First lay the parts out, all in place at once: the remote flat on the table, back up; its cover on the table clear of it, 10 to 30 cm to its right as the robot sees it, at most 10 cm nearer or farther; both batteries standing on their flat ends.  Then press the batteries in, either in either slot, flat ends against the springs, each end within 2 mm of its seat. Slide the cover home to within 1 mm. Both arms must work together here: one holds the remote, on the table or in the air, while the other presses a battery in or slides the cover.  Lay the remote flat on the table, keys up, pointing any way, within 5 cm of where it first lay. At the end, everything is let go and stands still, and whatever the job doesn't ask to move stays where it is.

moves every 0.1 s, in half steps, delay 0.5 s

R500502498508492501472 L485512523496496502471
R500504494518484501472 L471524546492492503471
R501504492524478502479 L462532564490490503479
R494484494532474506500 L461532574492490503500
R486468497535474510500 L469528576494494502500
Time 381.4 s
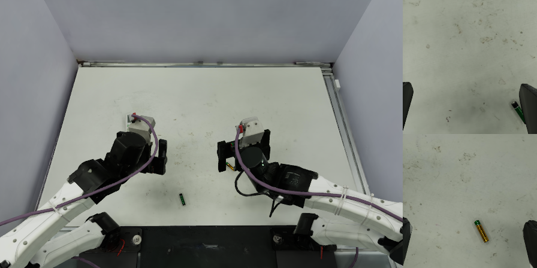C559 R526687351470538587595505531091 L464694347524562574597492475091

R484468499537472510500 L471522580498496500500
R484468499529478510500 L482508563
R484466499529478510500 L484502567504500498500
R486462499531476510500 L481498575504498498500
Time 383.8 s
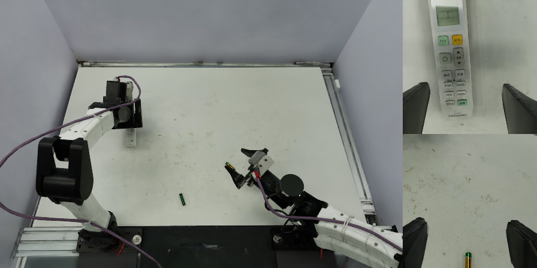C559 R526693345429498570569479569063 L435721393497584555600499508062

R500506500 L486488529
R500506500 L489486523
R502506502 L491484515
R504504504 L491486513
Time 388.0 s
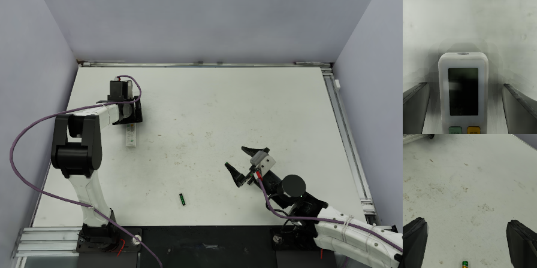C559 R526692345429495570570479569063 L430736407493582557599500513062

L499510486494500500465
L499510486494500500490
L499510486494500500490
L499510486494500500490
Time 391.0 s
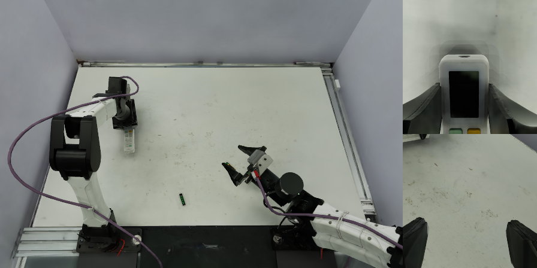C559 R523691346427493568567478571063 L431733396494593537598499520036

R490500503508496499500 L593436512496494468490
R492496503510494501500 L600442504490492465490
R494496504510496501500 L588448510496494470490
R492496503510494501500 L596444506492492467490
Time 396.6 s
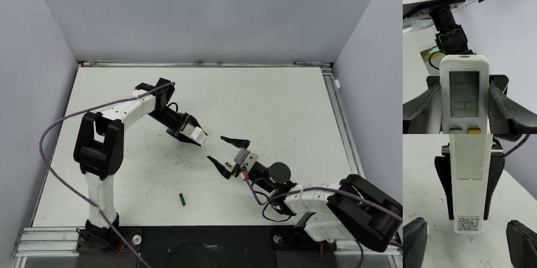C559 R511689351416480551554463575063 L503703364576559473555464576036

R467468514505500508500 L500506500
R471476510504500506500 L500504500
R475478508502500506500
R477476511502500506500
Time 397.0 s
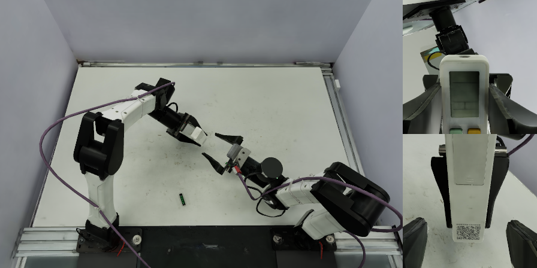C559 R506690356416480550554463576063 L503703364576559473555465576036

R477476511502502506500
R477480511
R477484509
R482486507
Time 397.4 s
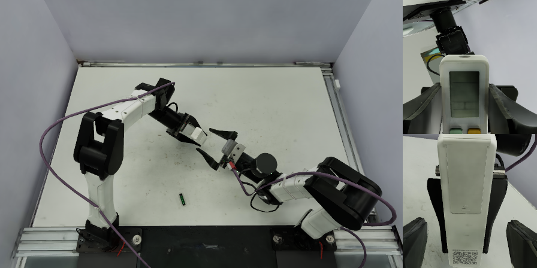C559 R502688358416478549554463576063 L503704364576560473555465576036

R486488505
R490494503
R490494501
R490494501
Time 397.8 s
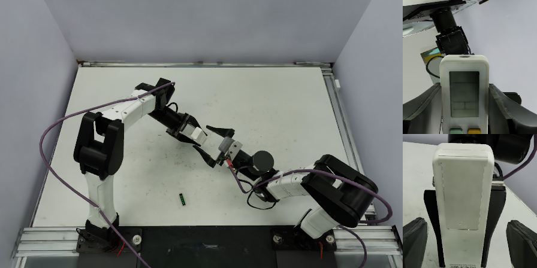C559 R500686359416476549555463575063 L503704364575560473555465576036

R490494501
R492496501498500500460
R496500504498500500460
R498504502498500498460
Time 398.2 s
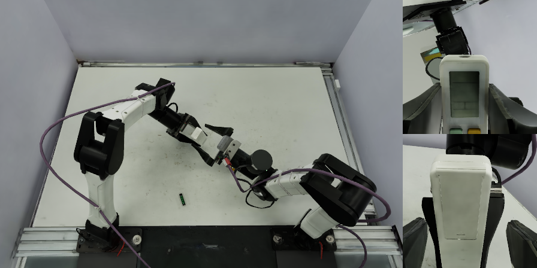C559 R499685359416475549555463575063 L503704364575560473555465576036

R502502506500502500465
R504502506500502500465
R504502506500502500465
R502502504
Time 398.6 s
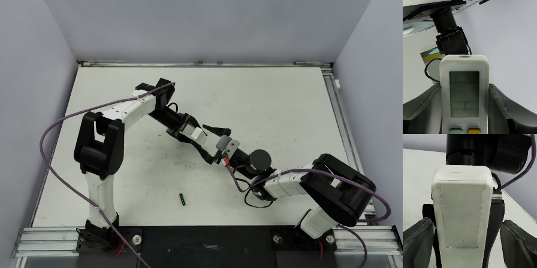C559 R498684359416475548555464575037 L503704365576560473555465576036

hold
hold
hold
hold
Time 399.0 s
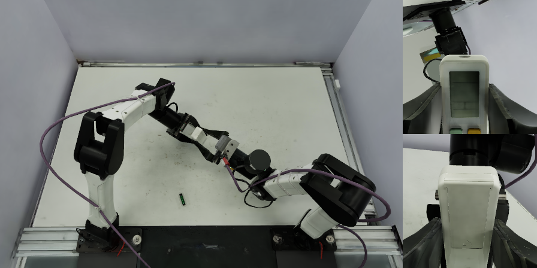C559 R498684359416475548555464576037 L503704365576560473555465576036

L500500498500500498524
L500500498500500498524
L500500498500500498524
R500494498
R500490494
R500490494
R498490494
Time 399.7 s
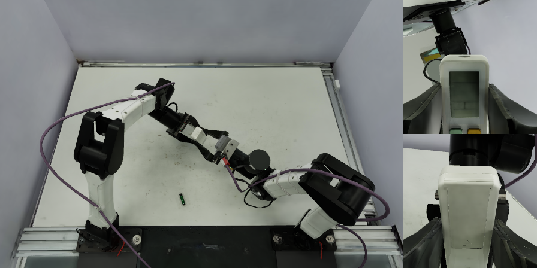C559 R498685359417475549555464575037 L503704365576560473555465576057

R500490494 L500496500
R500490494 L500494500
R500490494 L480478507
R500490494 L461464514
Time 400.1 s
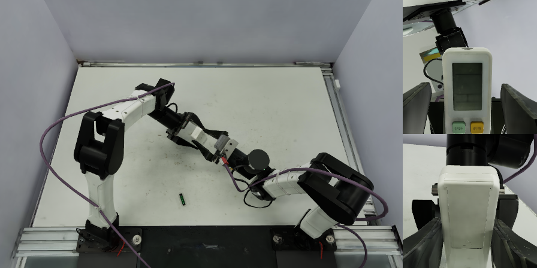C559 R498686360417476550556464575037 L503705364575560473555466576060

R502498500492506501490 L441448520
R506506504480516503490 L428434532
R509510509476520502490 L434442528
R511524515466528504490 L457466511
R513536519458532503490 L480490497494504502500
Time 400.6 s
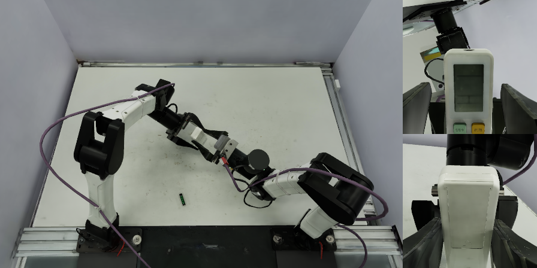C559 R498686359416476550555464575037 L502704363575559471556466576060

R515542523450538503490 L494502494492504503500
R514540525448540505490
R516536527448544505490 L500500506
R518542527448544505490 L499498508
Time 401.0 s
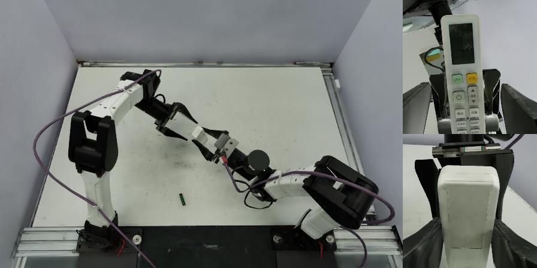C559 R498685360420478556560469574037 L492695369577559476553462575060

R521550523446544503490 L500500506
R523552521446544503490
R525550520446544503490
R525548518446544503490
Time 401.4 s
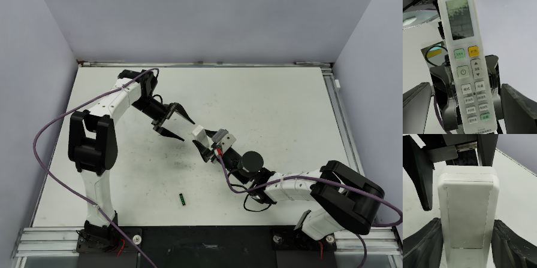C559 R499689361428488568569482570037 L492695367576559472555465576060

R525548514446544503490
R525550512446544503490
R526554508448544501490 L496508496518504503500
R528560506446544499490 L495514490532510506500
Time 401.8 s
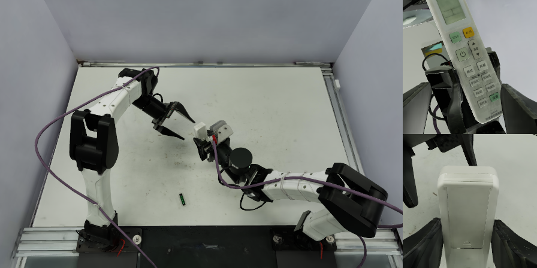C559 R501694365444506582583500556037 L492695368576559472555465576060

R526560502458534495490 L495514490532510506500
R526566502458532491490 L493508486538512506500
R530568500462530492490 L493500486542512507500
R526558506464530492490 L495500482544512507500
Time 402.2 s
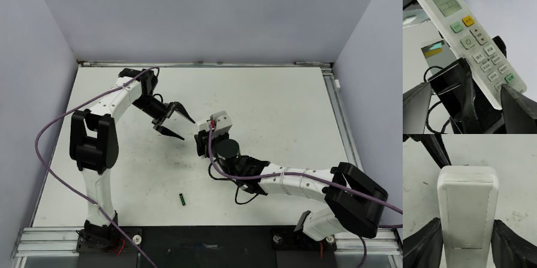C559 R502696368456521588590513542037 L492695368576559472555465576060

R526552506466532494490 L497502480544514507500
R528550508466532494490 L497504484544514507500
R531550510464534494490 L497508486546514507500
R532546506470528492490 L497506490538512504500
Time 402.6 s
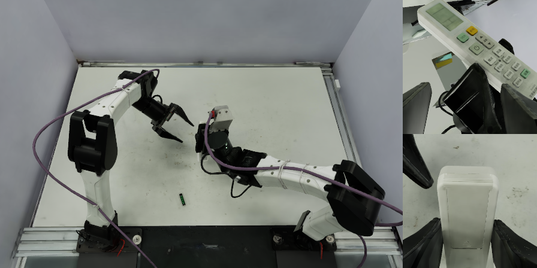C559 R503699368468539587594522525037 L490698367573564476559459569060

R528542502479520491490 L498500494528508502500
R524538496487514489490 L500496500520504501500
R518532497491510489490 L500496498516502501500
R516528499493508492490 L500496496512502501500
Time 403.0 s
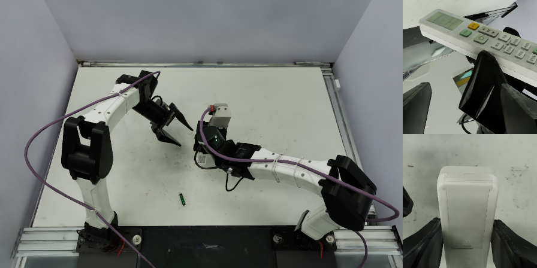C559 R503702369475549584596526514037 L489699365570569481564452560060

R514524501495508492490 L500494494512502499500
R512520503497506492490 L502490496510502499500
R510510505498506494490 L502492498508502499500
R508502504
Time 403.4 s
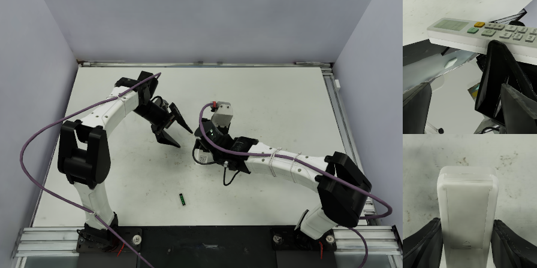C559 R505705369481556581596526504037 L489701364568572486567448553060

R506496504
R504496504 L500504500
R502498502 L500504498
L500504500
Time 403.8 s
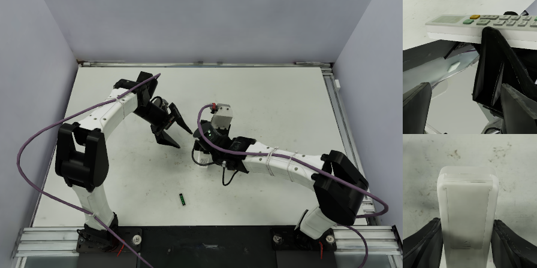C559 R506708369485559579597523502037 L489699364568573489567445550060

hold
hold
R502508504488508501490 L498510494512504503500
R506516506476518502490 L495516488528510506500
